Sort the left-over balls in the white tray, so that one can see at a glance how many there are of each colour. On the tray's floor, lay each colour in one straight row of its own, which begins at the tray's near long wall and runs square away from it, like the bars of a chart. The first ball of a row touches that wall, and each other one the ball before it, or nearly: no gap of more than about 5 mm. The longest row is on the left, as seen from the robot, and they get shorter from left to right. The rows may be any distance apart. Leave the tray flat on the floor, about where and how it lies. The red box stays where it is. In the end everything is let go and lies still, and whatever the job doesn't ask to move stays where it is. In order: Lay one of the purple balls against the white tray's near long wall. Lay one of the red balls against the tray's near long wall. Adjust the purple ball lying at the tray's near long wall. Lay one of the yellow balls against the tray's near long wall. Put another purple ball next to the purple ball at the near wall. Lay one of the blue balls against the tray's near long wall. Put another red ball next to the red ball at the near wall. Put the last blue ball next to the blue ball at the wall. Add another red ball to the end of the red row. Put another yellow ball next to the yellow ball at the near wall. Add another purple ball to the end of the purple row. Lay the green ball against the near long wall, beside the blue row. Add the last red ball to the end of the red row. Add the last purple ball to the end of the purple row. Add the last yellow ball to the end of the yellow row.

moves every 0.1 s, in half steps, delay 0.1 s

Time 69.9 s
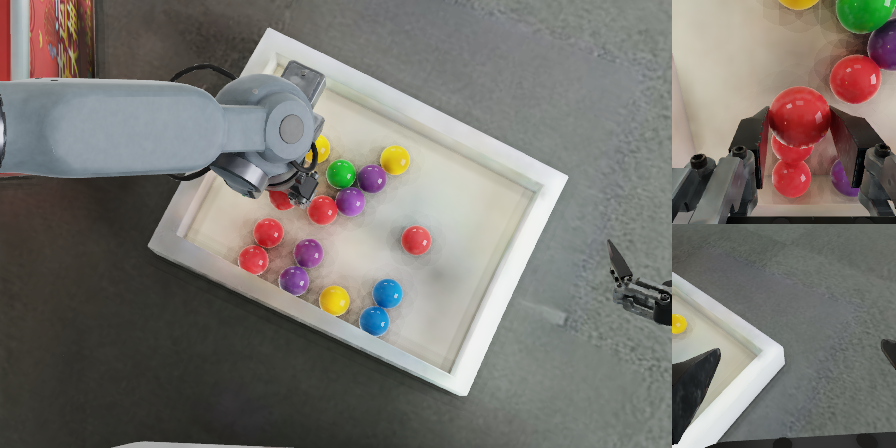C578 R578739302483558580598500521102e596648164 L477779319501600500589499454038e405649303

L496532496
L498524496e521498510
L500520496e523492512
L496516500
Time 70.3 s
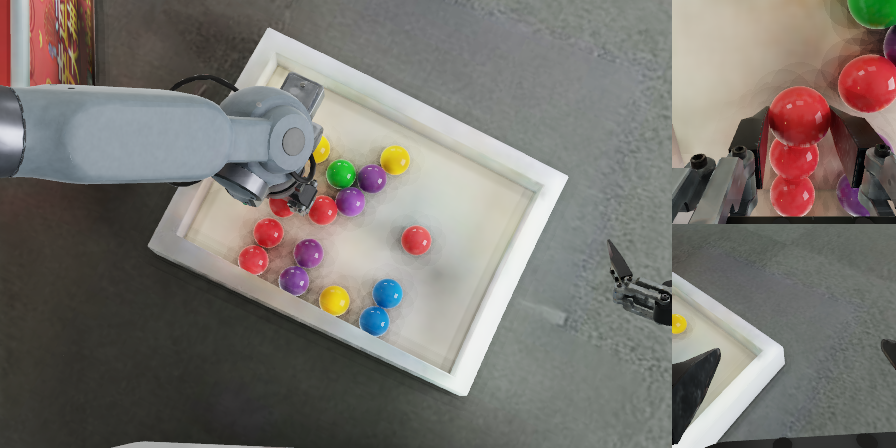C578 R578739302483558580598500521102e596648164 L477785318501600500589499454038e408651303

L496514500
L500516498
L502510496e517494509
L500508496e517490511
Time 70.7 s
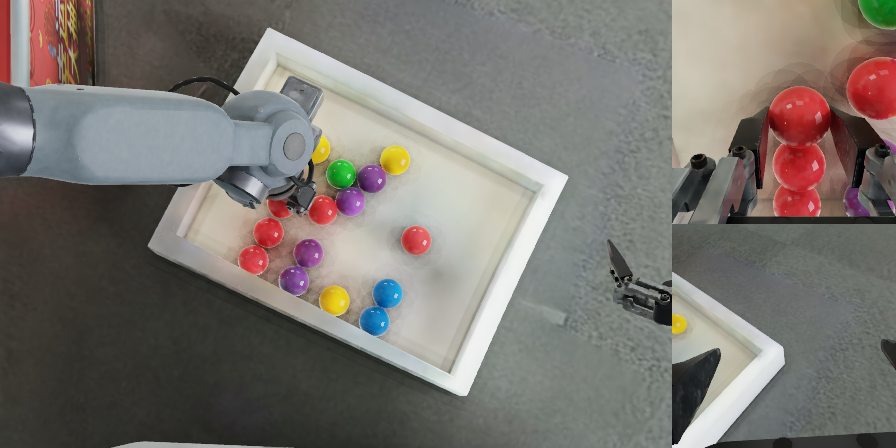C578 R578739302483558580598500521102e596648164 L476788318501600500589499454038e410651304

L498508502
L500506502
hold
hold
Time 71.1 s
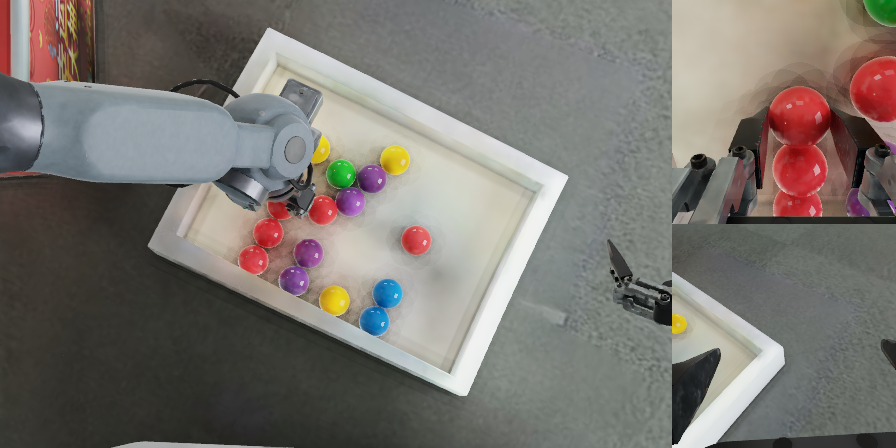C578 R578739302483558580598500521102e596648164 L476789318500600500589500454038e412650305

hold
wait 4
L500500500500500500514
L500500500500500500513
L500500500500500500510
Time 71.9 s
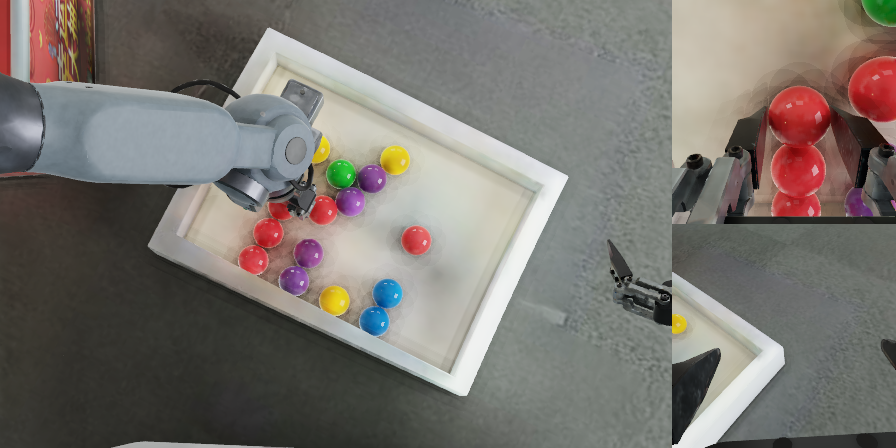C578 R578739302483558580598500521102e596648164 L476789318500600500589500454044e412650305

hold
hold
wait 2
L500484500
L500468500
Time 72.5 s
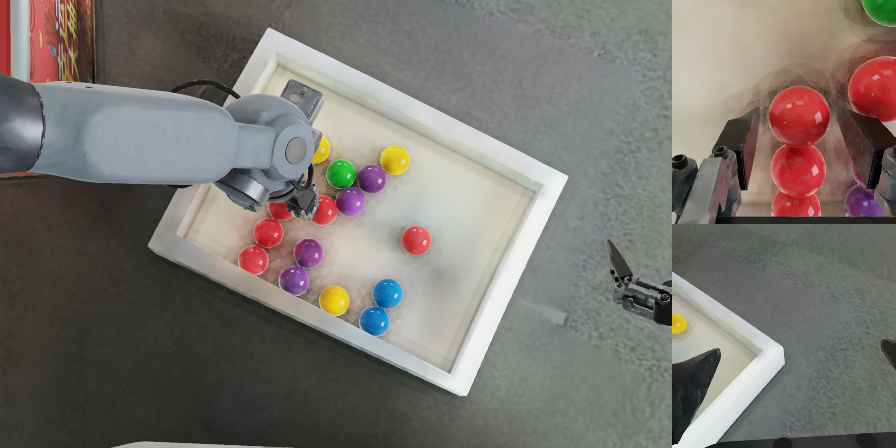C578 R578739302483558580598500521102e596648164 L476788318500600500589500454050e412649305

L500448502502504500500
L502438504504510500500
L526450496504518500500
L542468492506522499500e530474520
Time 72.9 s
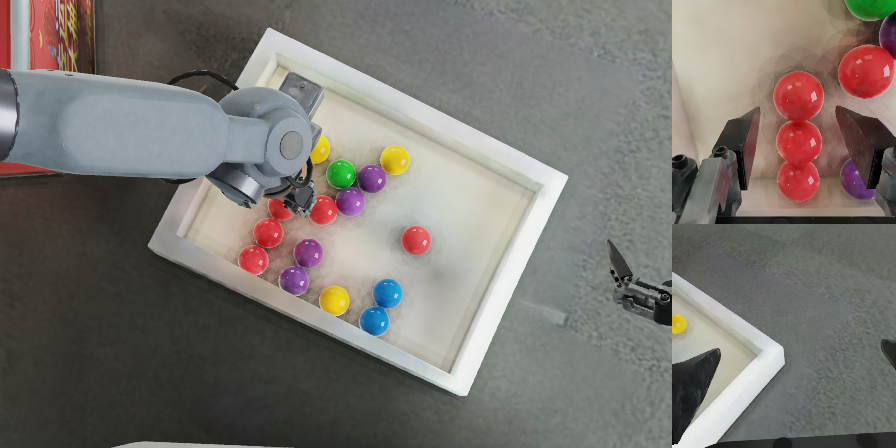C578 R578739302483558580598500521102e596648164 L476779318500600502587501451050e409644306

L543480488506520499500e538480519
L520488496504510502500
L514500499504508502500
L516506499504510500500
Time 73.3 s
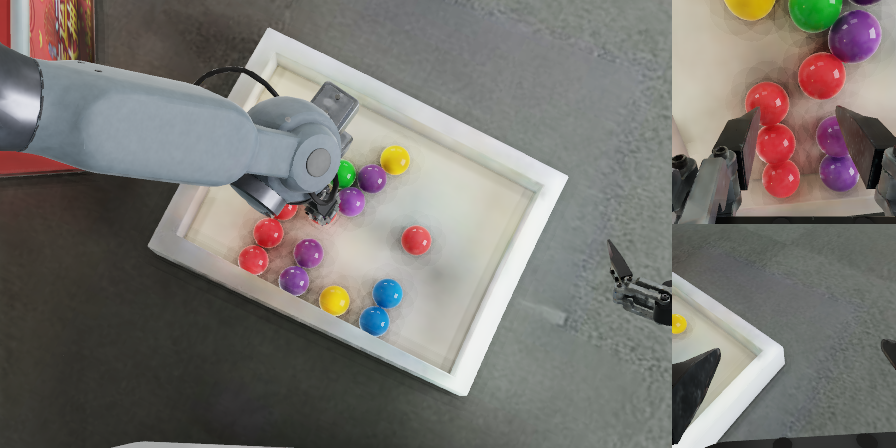C578 R578739302483558580598500521102e596648164 L483776317500600505581503441050e414641309

L518508494502510500500
L514508495502508502500
L512506495502508502500
L510506495502506500500
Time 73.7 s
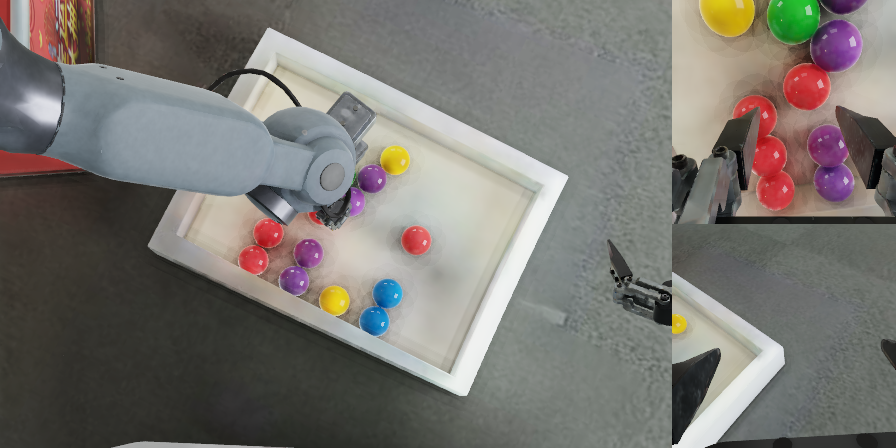C578 R578739302483558580598500521102e596648164 L487777316501600507577504436050e418642310

L510506497502506500500
L512506497502506500500e518498504
L506504498e514496505
hold
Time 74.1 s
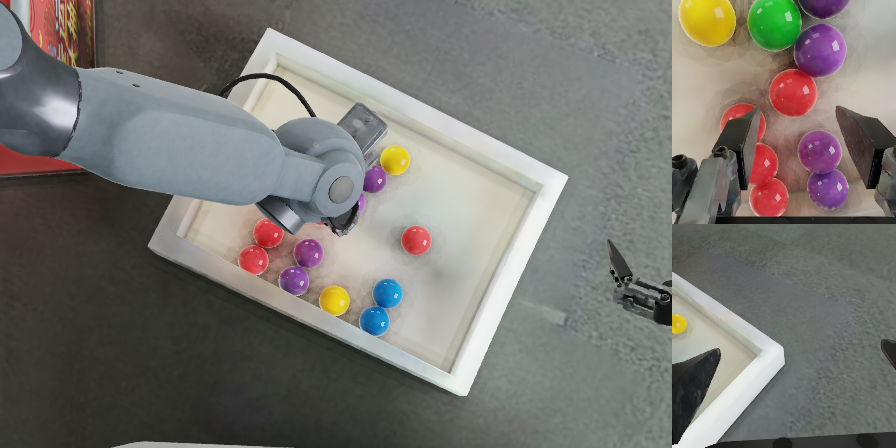C578 R578739302483558580598500521102e596648164 L489779315501600508574505433050e420643310

L496498504
L500498504
L500498504
L498498504
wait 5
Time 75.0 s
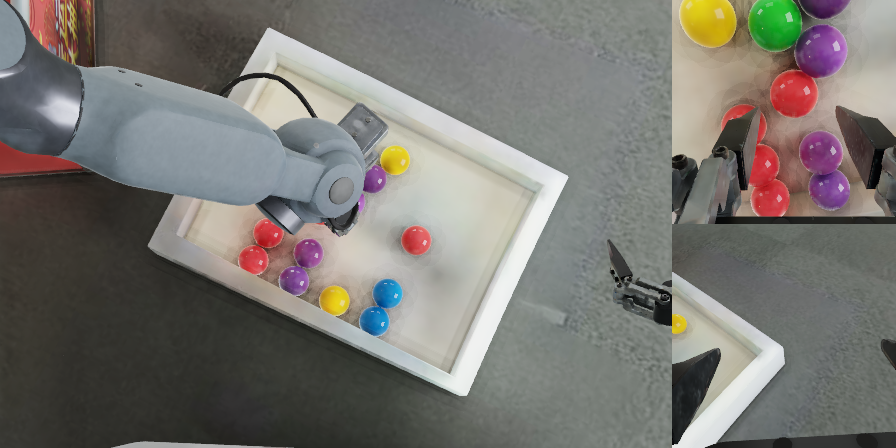C578 R578739302483558580598500521102e596648164 L489779315501600509574505433050e421642310

hold
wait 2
L500524502
L500546504
L498556502
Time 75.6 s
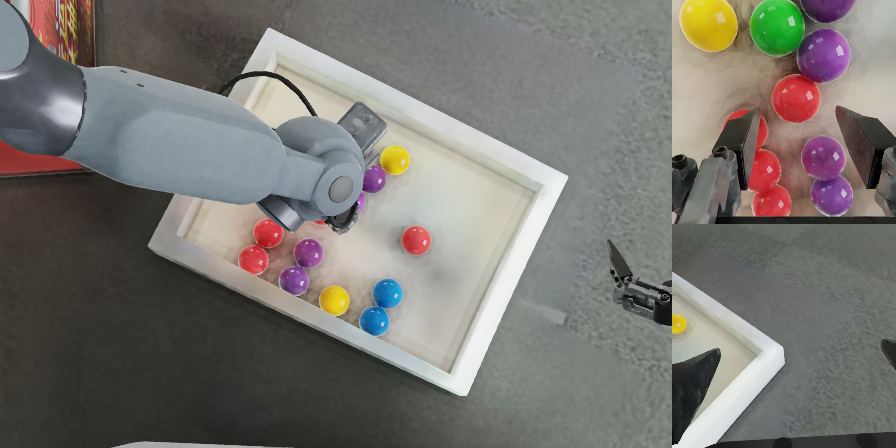C578 R578739302483558580598500521102e596648164 L489781316502600509574505433050e422643310

L498550502
L498528502500500502483
L498512500500500502483e497516492
L502502500500500500487e494510495
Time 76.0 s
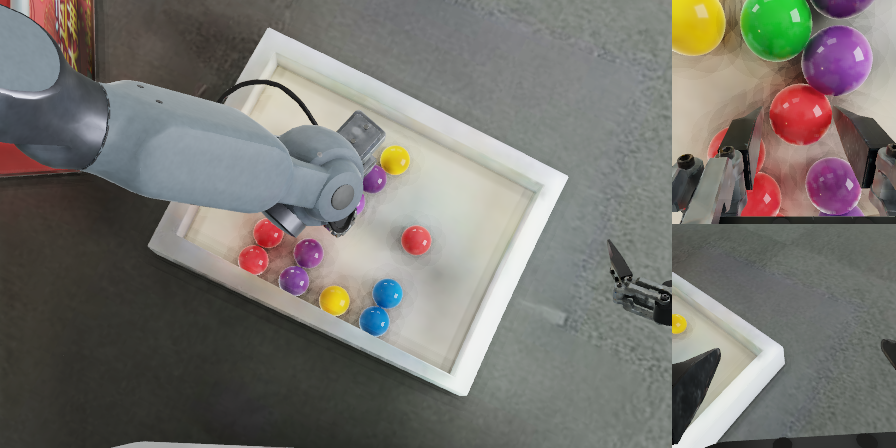C578 R578739302483558580598500521102e596648164 L489789316501600509574505433042e424648308

L502502498498498498495
hold
hold
L502482498500500500506
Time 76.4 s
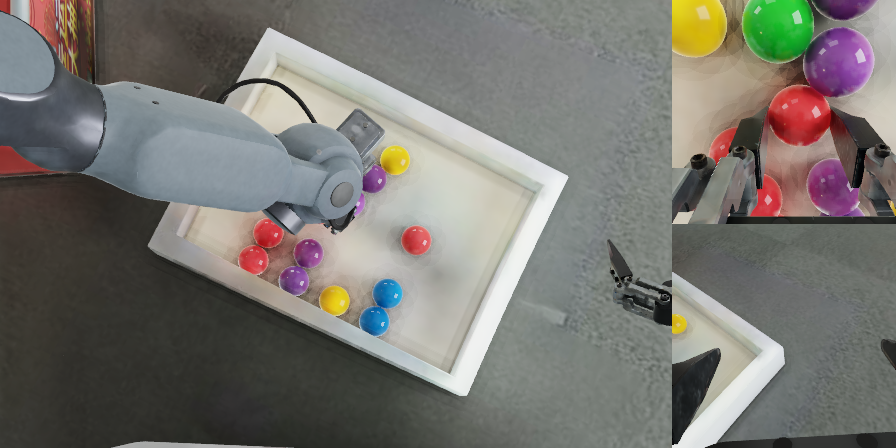C578 R578739302483558580598500521102e596648164 L489789317501600508574505433038e423649308

L502460498
L504436502500498500500
L506424501500494500500
L492442525500486500500
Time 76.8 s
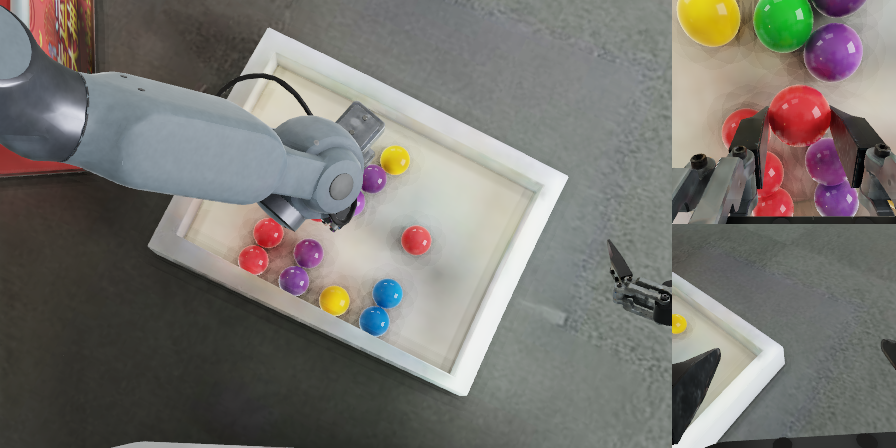C578 R578739302483558580598500521102e596648164 L488780316500600508576505435038e420645309

L476462548498480498500
L477482540500488500500
L480506544502488500500
L477522542498484500500
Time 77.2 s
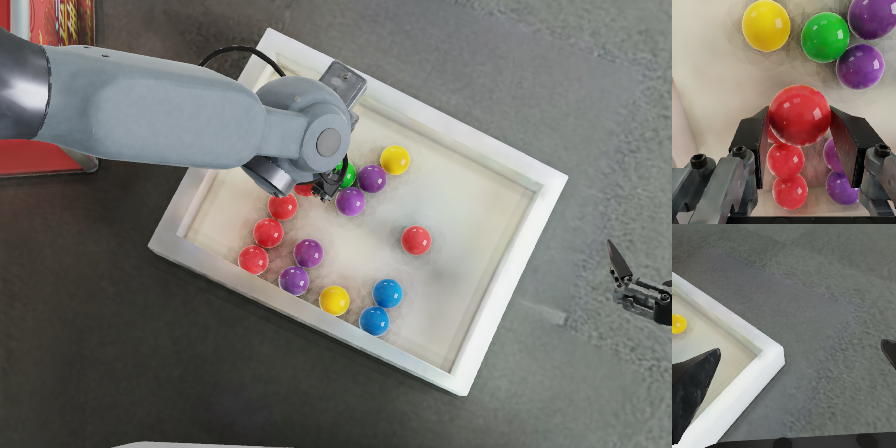C578 R578739302483558580598500521102e596648164 L484774323500600507582504443038e416640310

L473520538500484502500
L488528519500488502500
L500536500498490500500
L502538496500492500500
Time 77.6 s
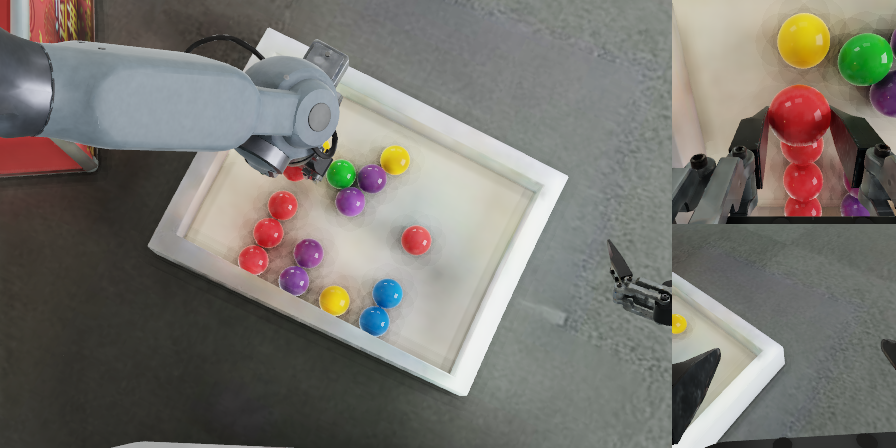C578 R578739302483558580598500521102e596648164 L481779328498600506587504451038e416643309

L500530500500492500500
L502524498
L502518500
L502516498
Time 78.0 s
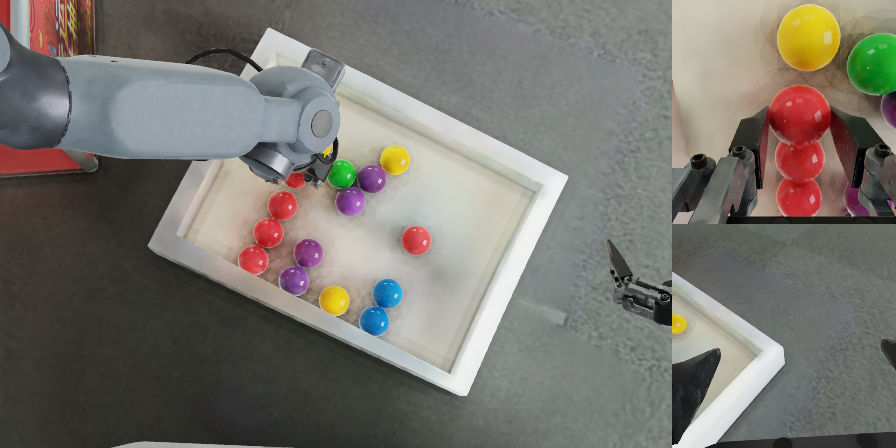C578 R578739302483558580598500521102e596648164 L481785328498600505589504455038e418647308

L500516498
L500516498
L500514498
L500512498
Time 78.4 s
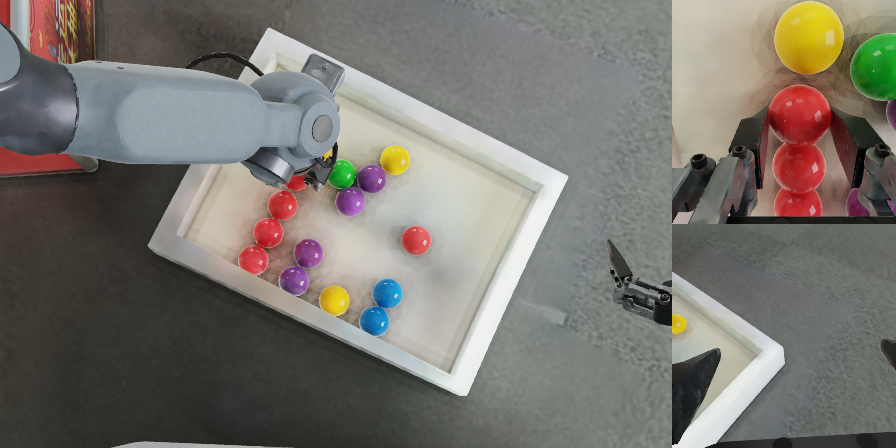C578 R578739302483558580598500521102e596648164 L481787328498600506589504455038e419649307

L500508498
L500504500
hold
hold
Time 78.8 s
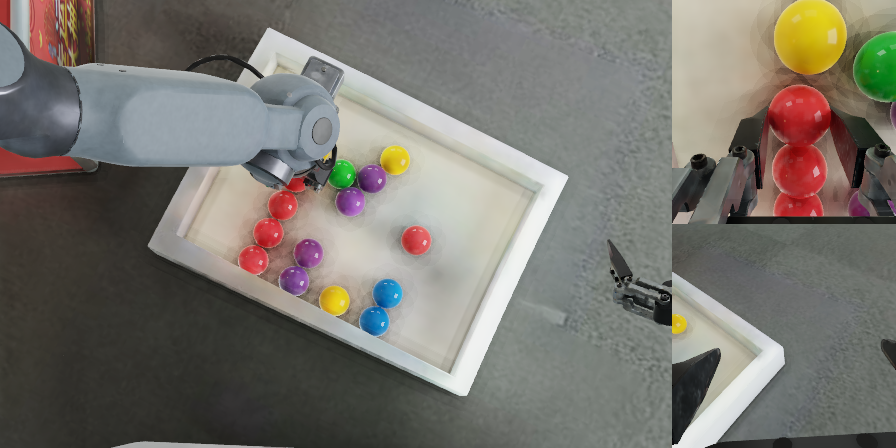C578 R578739302483558580598500521102e596648164 L480789327498600506589504455038e419649307

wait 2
L502502498500502500514
L502502498500500500513
L500502498500500500510
hold
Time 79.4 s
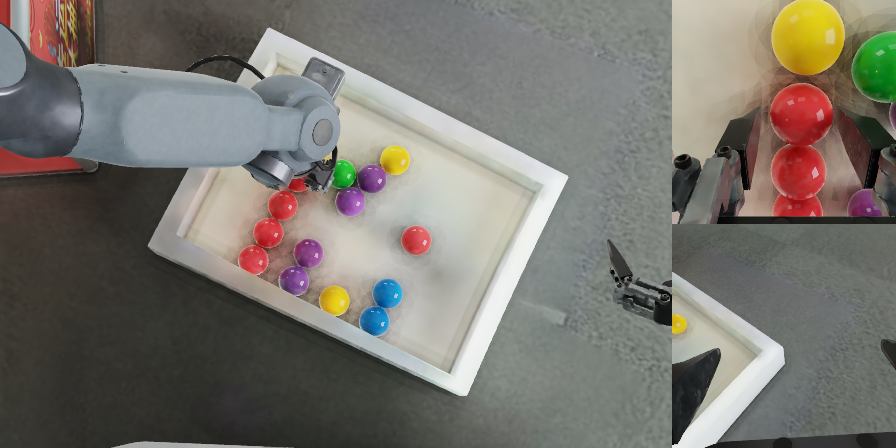C578 R578739302483558580598500521102e596648164 L481789327498600506589504454049e419649307

hold
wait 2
L500482498
L502466498
L504446500500496498500
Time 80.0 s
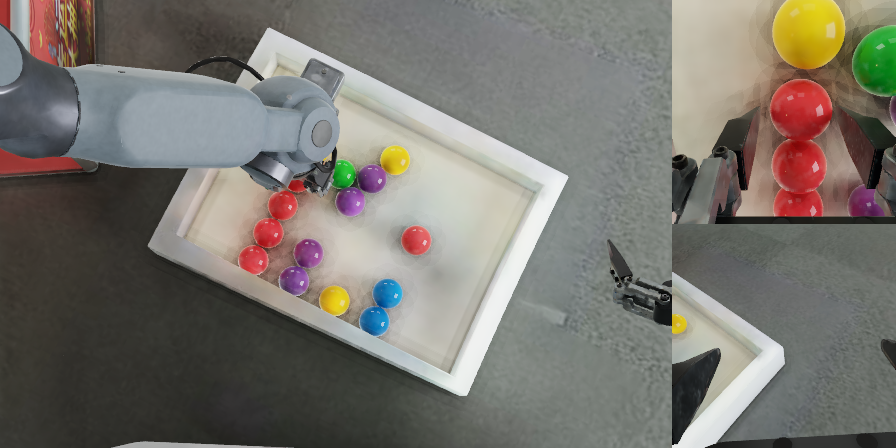C578 R578739302483558580598500521102e596648164 L480787327498600505589504454050e418648307

L506436499500490498500
L513450513498480498500
L522468524496472496500
L521484536498474496500
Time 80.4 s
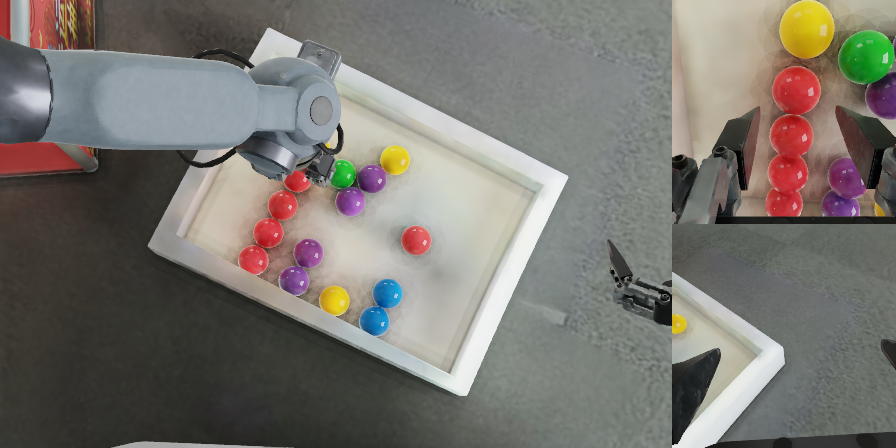C578 R578739302483558580598500521102e596648164 L481778327498600503593503464050e415644308

L519494537500478498500
L516500527500482498500
L514500519498488498500
L507504515498488498500
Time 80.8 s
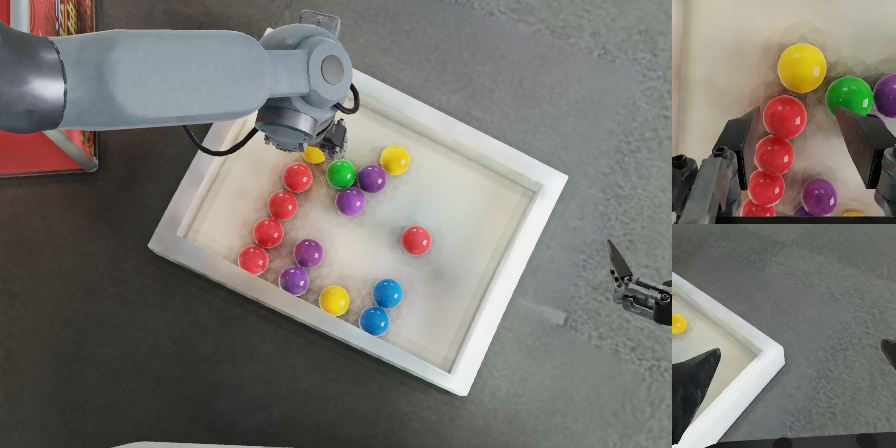C578 R578739302483558580598500521102e596648164 L484777332499600502597501477050e417645308

L509506513498488498500
L507508511498486500500
L509506513500486500500e501526490
L509506513500488498500e499528486
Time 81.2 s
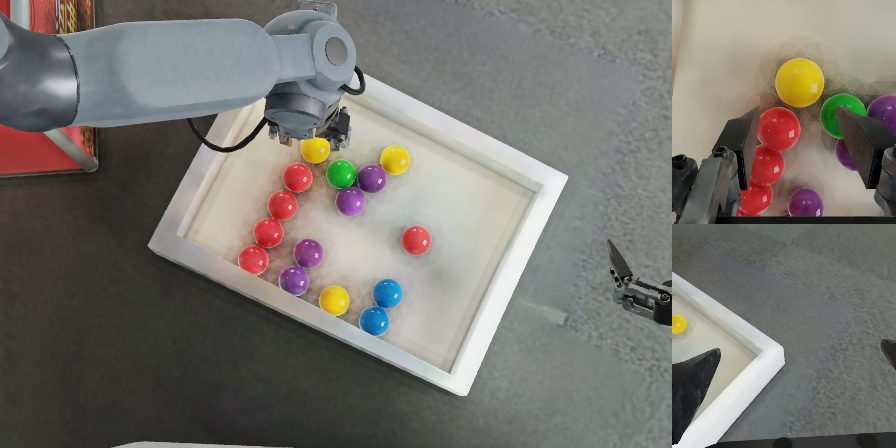C578 R578739302483558580598500521102e596648164 L486778336499600501599501487050e419647308

L506506505498492498500
hold
hold
L504498498
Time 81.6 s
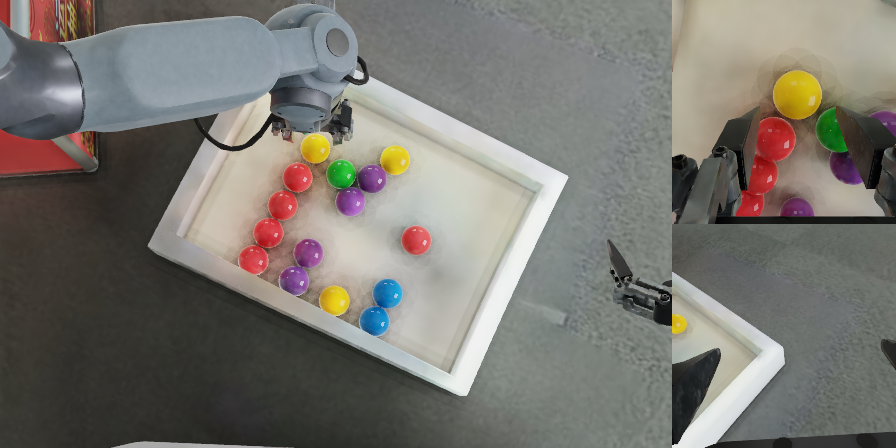C578 R578739302483558580598500521102e596648164 L486779337500600500600500492050e419651306

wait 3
L502522498
L502544498
L496552496
L492548499
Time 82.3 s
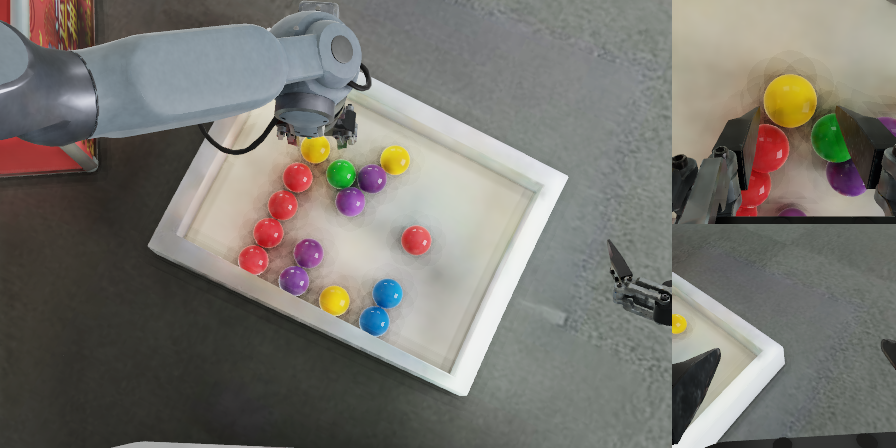C578 R578739302483558580598500521102e596648164 L488784337501600500600499491050e421653305

L494528502500498500483e505524488
L496510500500498500483e497514492
L498500502500498500487
hold
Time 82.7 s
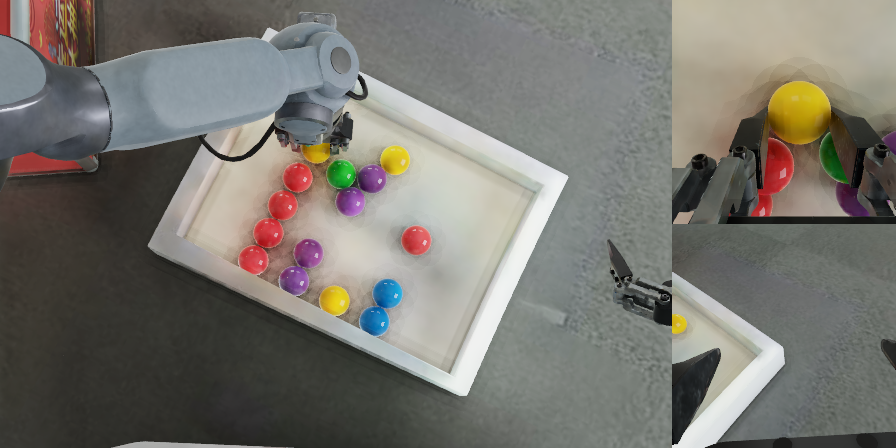C578 R578739302483558580598500521102e596648164 L487789336500600500600500492037e423657304

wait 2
L498480502500500500506
L500458502
L502436506502504498500
L504424504502506498500
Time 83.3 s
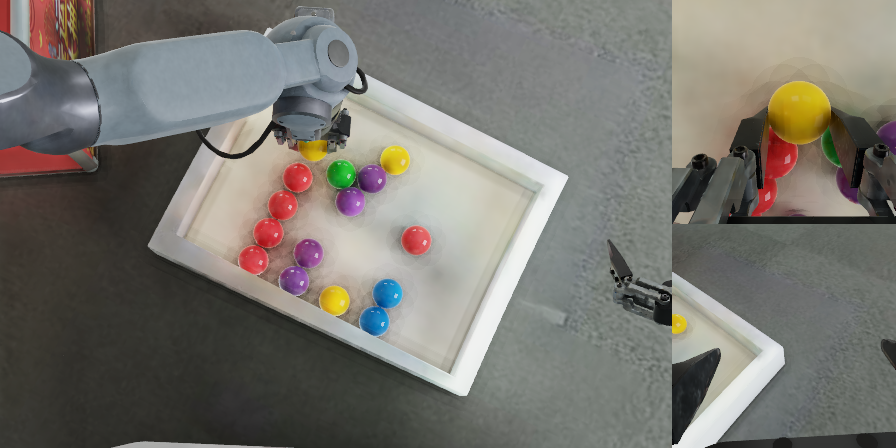C578 R578739302483558580598500521102e596648164 L486784336500600500600500492037e421655305

L510442479500512500500
L520464456500516500500e480496498
L522484432500518498500e481510490
L522492424498516498500
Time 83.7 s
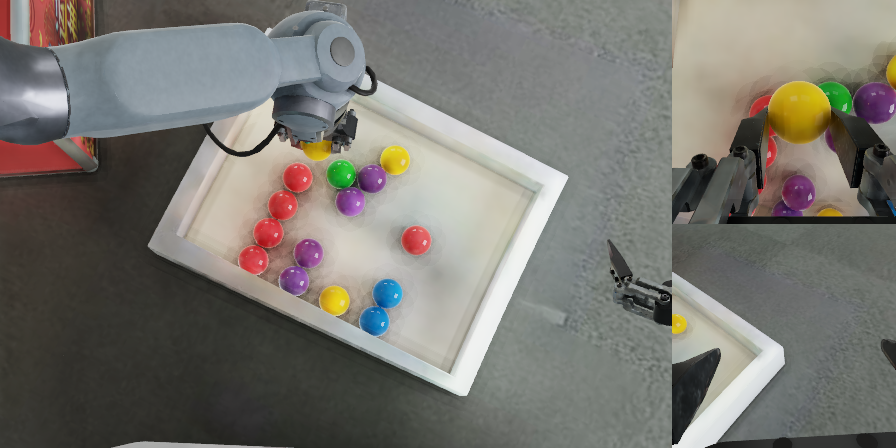C578 R578739302483558580598500521102e596648164 L488774332500600501599500483037e416650306

L519496434498512500500
L519498436500512500500
L518502428500514500500
L518504430498514498500
